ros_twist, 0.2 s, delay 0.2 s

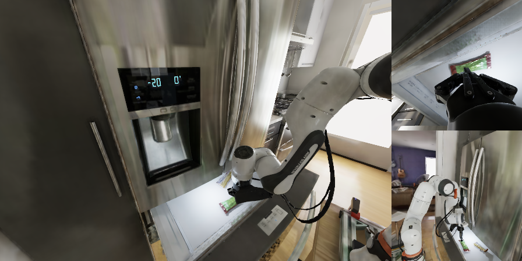R 476 57 -107, 7 -22 -97, 62 78 -13, 0. Camera 265 549 514, 67 -61 -41, -68 -73 -3

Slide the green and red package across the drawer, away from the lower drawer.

twist: {linear: {x: 0.014, y: -0.003, z: -0.024}, angular: {x: 0.01, y: -0.01, z: -0.01}}
gripper: {position: 0.000}
